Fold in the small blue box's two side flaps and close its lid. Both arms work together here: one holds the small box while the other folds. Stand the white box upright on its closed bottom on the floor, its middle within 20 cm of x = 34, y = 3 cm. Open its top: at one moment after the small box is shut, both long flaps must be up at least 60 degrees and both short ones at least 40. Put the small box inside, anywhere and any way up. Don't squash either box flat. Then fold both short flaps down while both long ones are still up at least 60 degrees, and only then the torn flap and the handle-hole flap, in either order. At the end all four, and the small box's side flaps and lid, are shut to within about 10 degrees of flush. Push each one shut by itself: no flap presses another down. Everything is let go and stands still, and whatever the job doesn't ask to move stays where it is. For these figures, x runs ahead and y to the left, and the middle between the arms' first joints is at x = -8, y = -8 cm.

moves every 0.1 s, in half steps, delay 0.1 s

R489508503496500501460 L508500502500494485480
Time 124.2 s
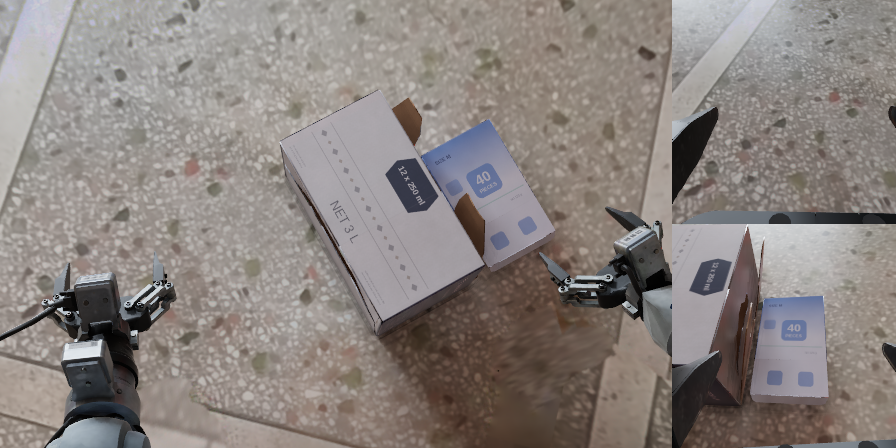C576 R571775320454558567583501556102e639682201 L432772310486556582599504514102e451719159

R480516507489502501460 L515500506499488471480
R472518511487502501460 L516494510501486467485
R470514513489500501460 L513492512502486468500e503508511
R470514513489500501467 L515492512502486468500e491504510
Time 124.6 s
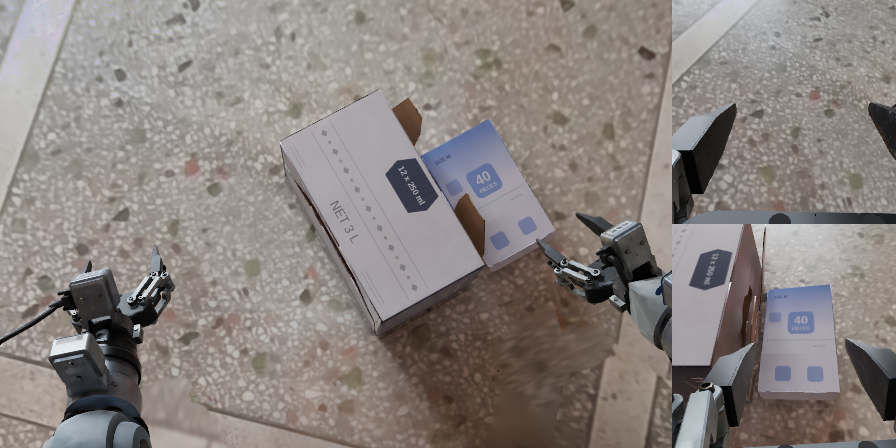C576 R567779321455563563583505555055e639686204 L436773311491559580596484522082e456722161

R472516513489502501479 L516496510500488469500
R472516513489502501493 L520496510501488467500
R472518511489502501500 L514496510501488467500e501508513
R472520511489502501500 L514498510498490468500e482504512
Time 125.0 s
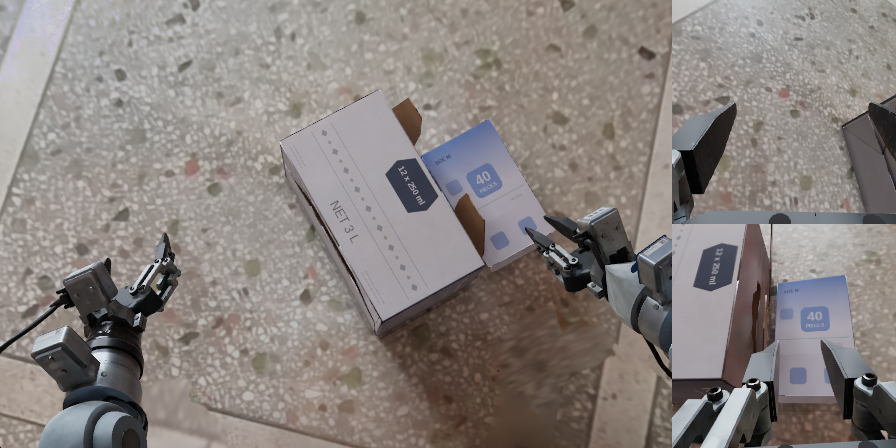C576 R562782323455568558584510553029e638691209 L441772313499560580587461530082e458723163

R472520511489502501500 L516502510495494472500
R474518512489502501500 L522500510493496471500
R474518512487502503500 L520498511493498471500e481510524
R474518512489502501500e500520539 L521498514492504475500e434500522
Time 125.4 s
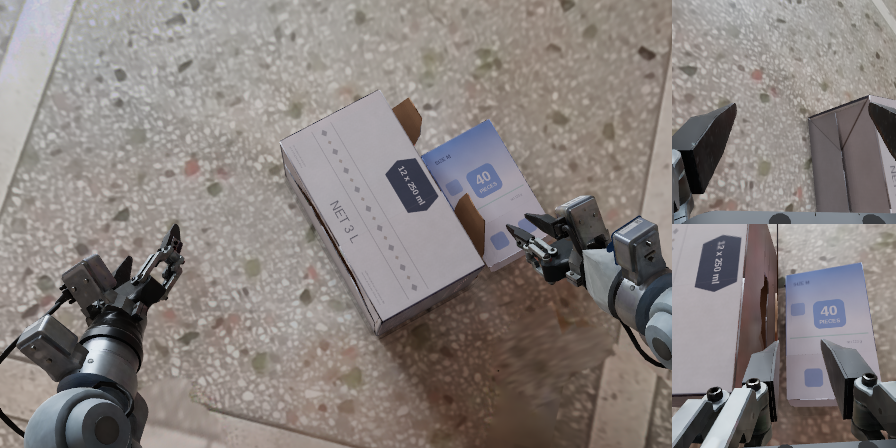C576 R556787324455573552585517551029e636697214 L447771315511562578573441536082e455725167

R478516513492500500500e505512543 L522502512490510483500
R482514506492498500500 L522502510491512485500
R488510505 L516502508493510488500e425486519
R490508506496502501500 L511504507494508492500e429484518
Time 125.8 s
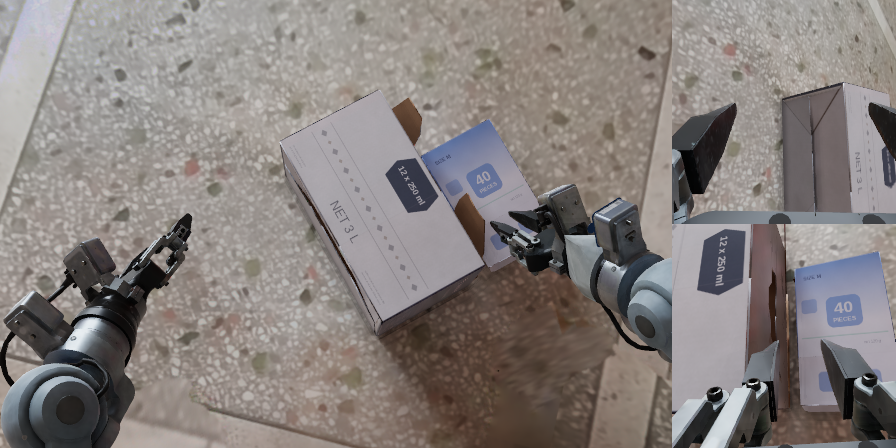C576 R552789326454575548585519550029e636700221 L451771317524564573567435535082e443724172

R491510502e512494532 L513504506495508495500
R492508506496500501500e519488538 L514504504493508494500
R493508502 L513502506493508494500e449486522
R493508504496500499500 L511500507495508495500e440480521
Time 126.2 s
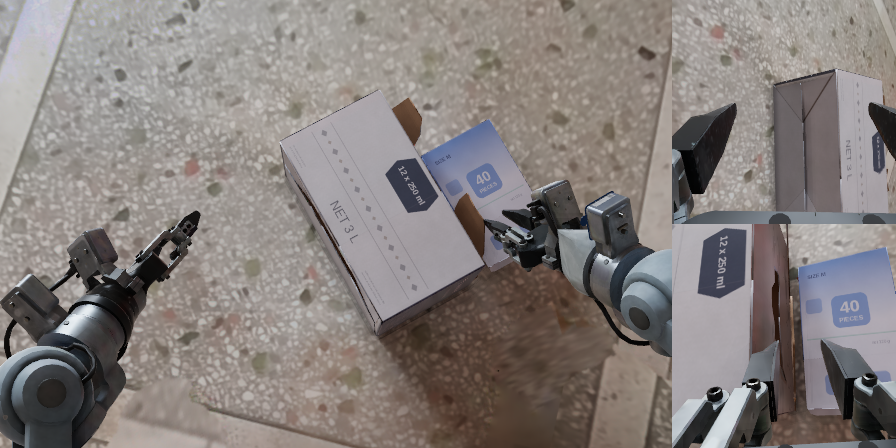C576 R551790327454576546585521549029e637699225 L454771317531565570566433534082e435722174

R496506501e510492525 L506504502497506497500
Re513488522 L500506500
Le487494503
Le487494501
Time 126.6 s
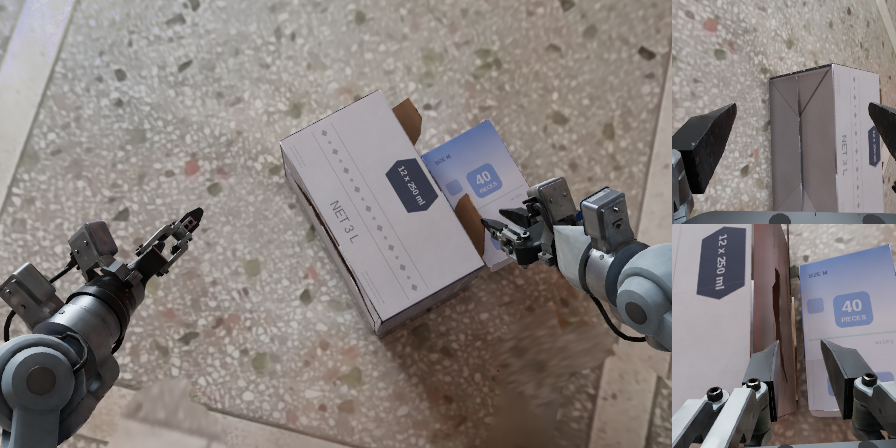C576 R550791327455577545585522548029e638699228 L454771318534565568566432533082e428720177

hold
hold
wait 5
R489520511
R476540520501502498500
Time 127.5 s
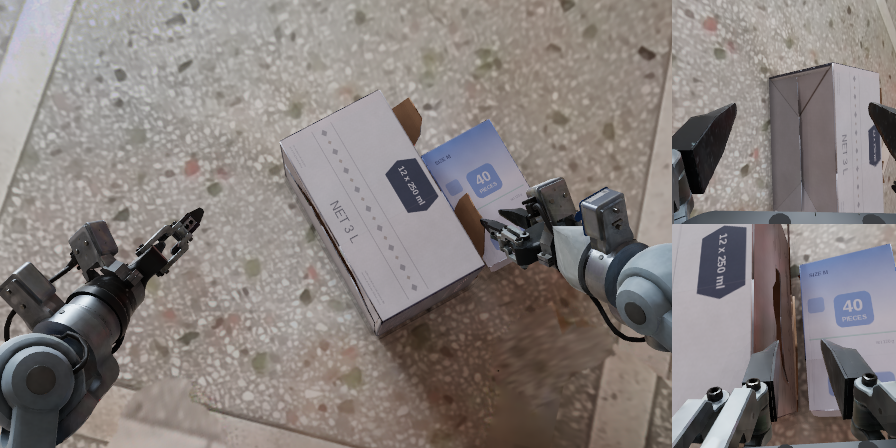C576 R550792327455577545585522548029e638700229 L454771318534566567566432533082e426719177

R469550525 Le460476502
R467550522501502498500e475534539 Le445468504
R482530514501500498471e490514530 L501502498
R493510502500498500471 L504502499
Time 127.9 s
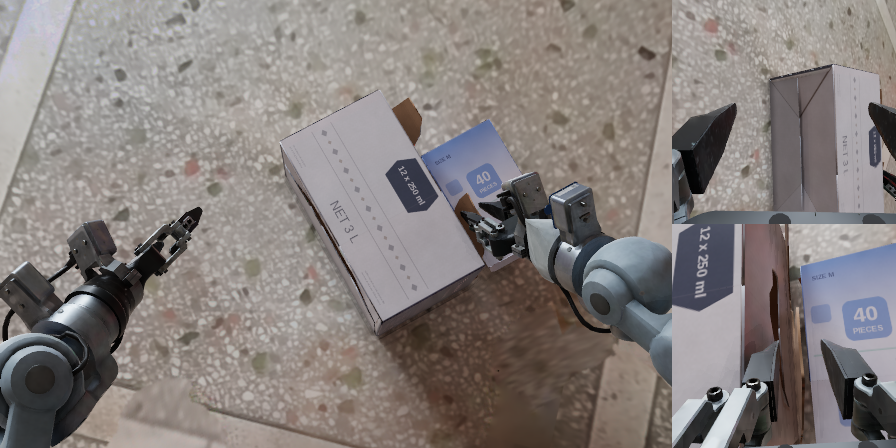C576 R544800332456577547586520547024e633707233 L454771318534566567566432533082e421716177

R500502500500500500482
hold
hold
hold
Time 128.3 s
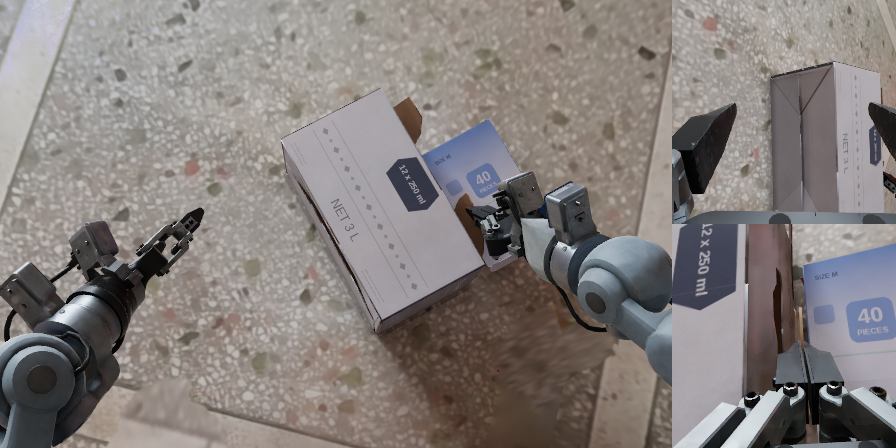C576 R544801332456577546586520547003e632707235 L455771318534566567566432533082e421716177

R499478518497500503499
R496456538496500507499
R496456540498500506499 Le461472506
R488454544500500508499e515482545 Le448464509
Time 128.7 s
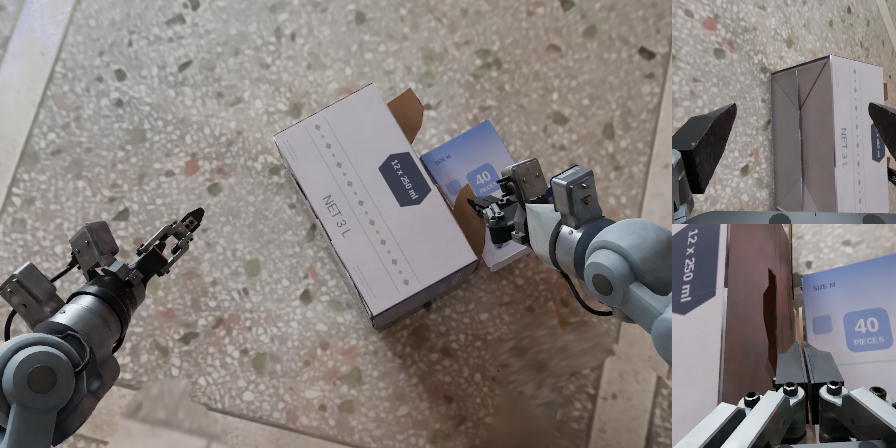C576 R544797336454577545585524546003e633706237 L455771318534565568565432533082e419715178

R483454547497500510499e516480558
R490462545
R485466541499500504499 Le461468508
R478462544494500507499e501490552 L496500499e451462512
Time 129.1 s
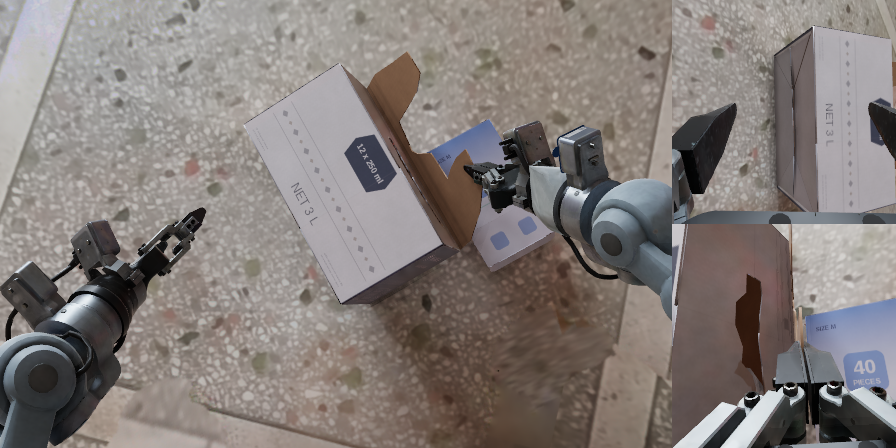C576 R541789344451576543584529546003e635704246 L455771318534565568565432533082e414711179

R480462542498500508499e508480554
R484462543500500506499
R475462541496502507499
R478466536498502506499e499488543 Le468472510
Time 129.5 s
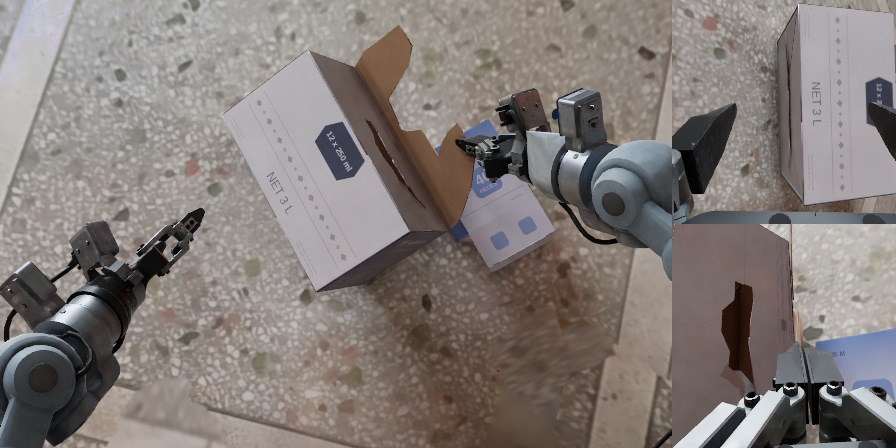C576 R537782352447574541583535544003e635702254 L455772318534566567566432533082e409708180

R473456516497502510499e513470537 Le468472512
R469450492493500511499
R470456490497498510499
R465462484497498510499e512476516
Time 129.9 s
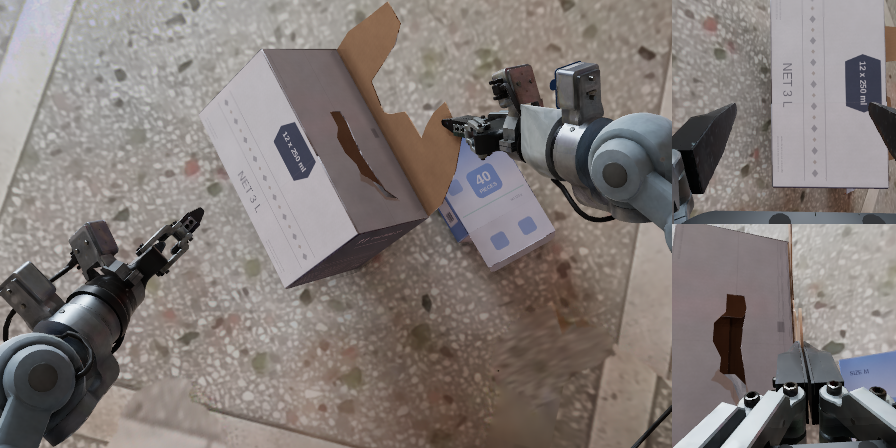C576 R532775353443572540581541542003e636699259 L454771318534566567566432533082e407705181

R456458478494500513499e513474520
R462466480495498509499 Le481482507
R463478482495498509499 L523508516499500502500e497508526
R462484480495500509499e502490515 L545518533497500505500
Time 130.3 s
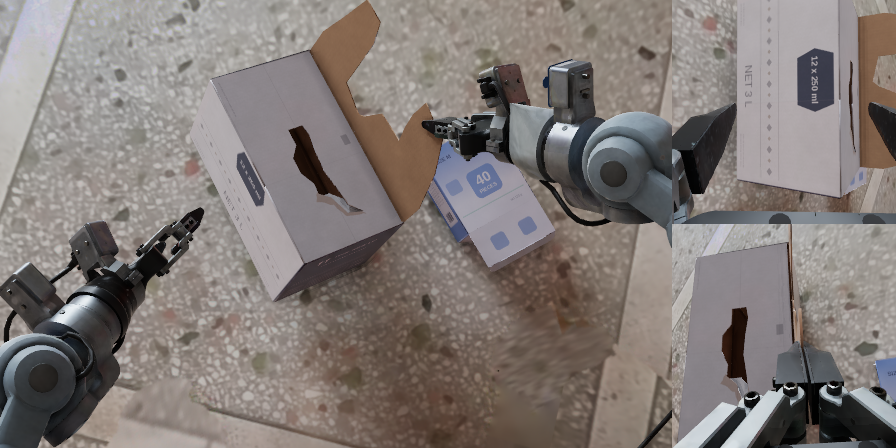C576 R525768350438569537578548540003e637696261 L455772319534566567566432533082e406705182

R457482476495498509499e502488517 L556524538
R463490478498498508499 L551524541499500504500
R463494482497500510499 L550528538497500505500
R462498480495500509499 L548524536
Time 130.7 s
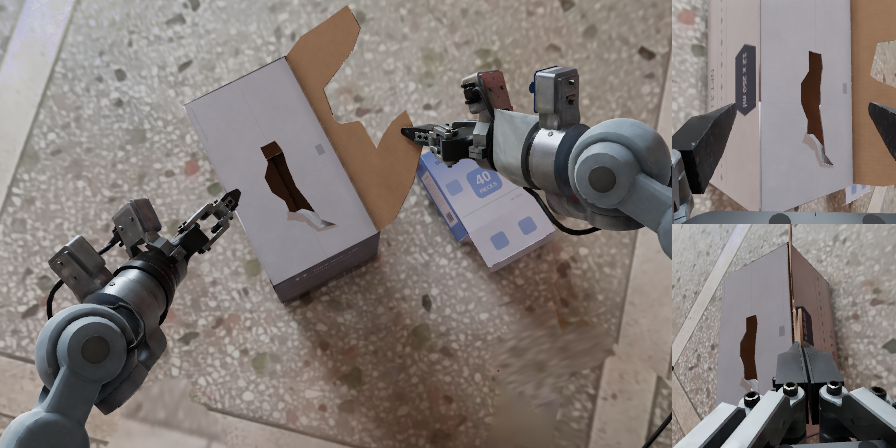C576 R518766347434566536575553539003e637696263 L466776326532568566568435534082e412714190

R475496485497498505499e500492515 L527516522499498504500
R486498490e505484520 L518516517
R491500495 L522516518497500503500
R489500493 L522514518
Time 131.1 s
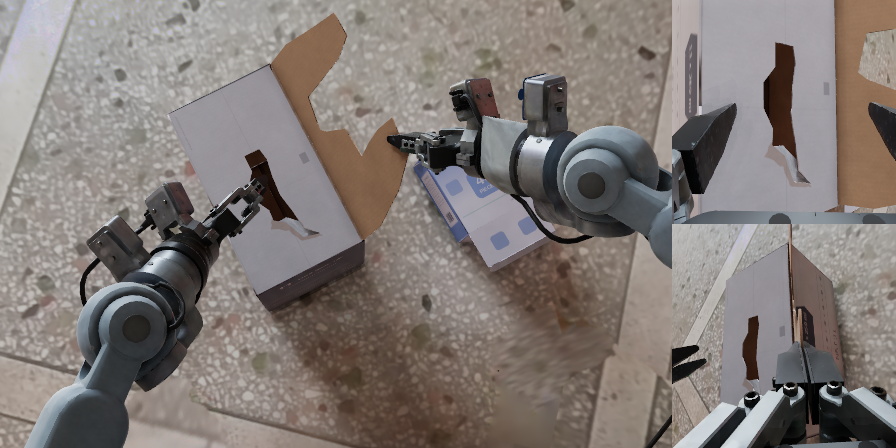C576 R515766344433565534574556538003e636696265 L473778331530569566569437534082e417719197

R491500495 L515512514
R493500496499500502499 L512512509
R493500496e503488511 L508512508
R494500498e505484514 L506510508497498503500
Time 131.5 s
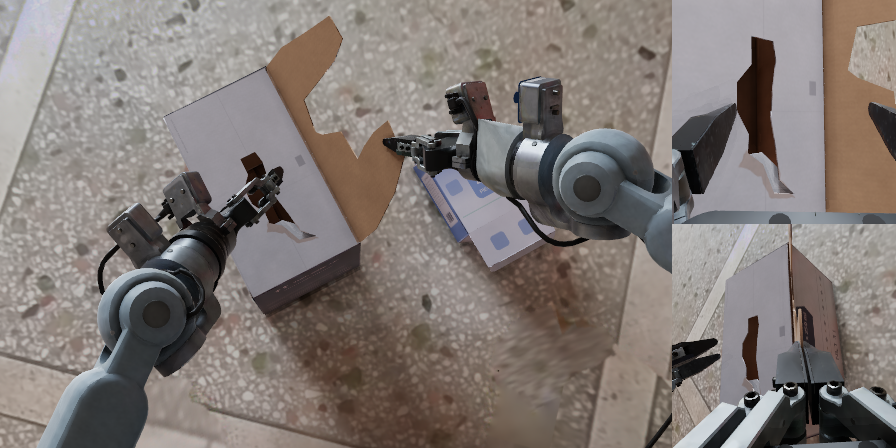C576 R513767344432565534573557537003e636696266 L477780334531569565570437534082e420721201

R496500499 L506510508
R497500497 L510506509
R497500497 L507510506
R497500497 L501508502
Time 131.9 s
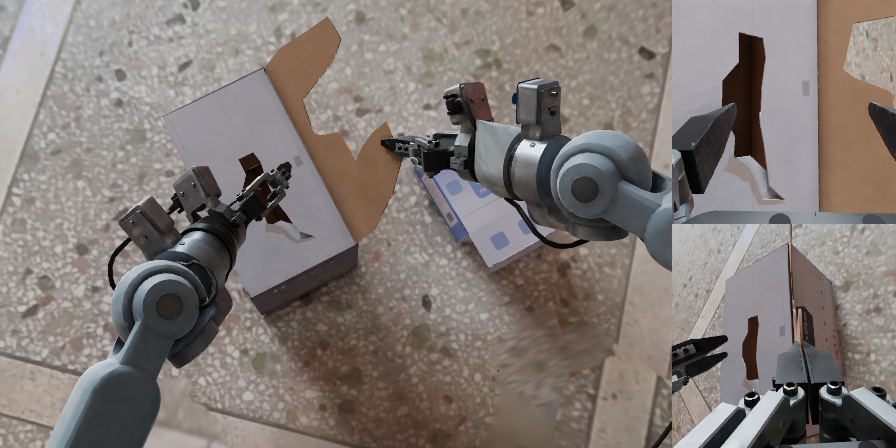C576 R513767344432565534573557538003e636694267 L479781336529570565570438535082e422723203

L498508499
L494506500
L496506499e490494506
L496504499
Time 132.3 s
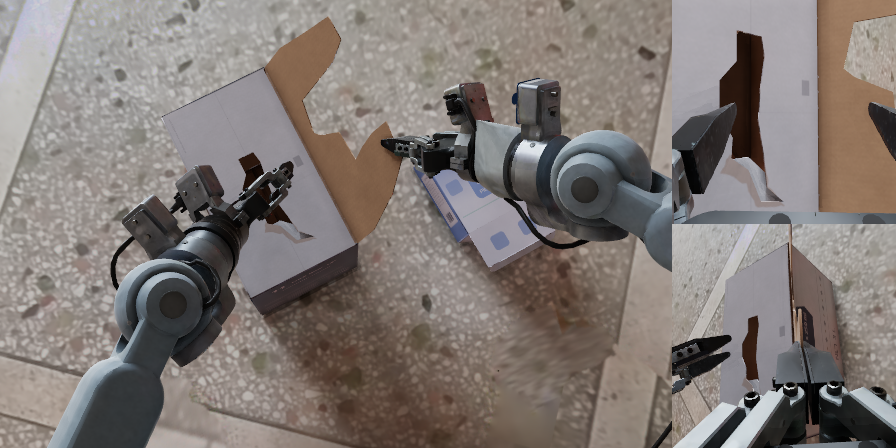C576 R513767344432565534573557538003e636694267 L480781336529570565570438535082e422723203

L496504499
hold
hold
hold
hold
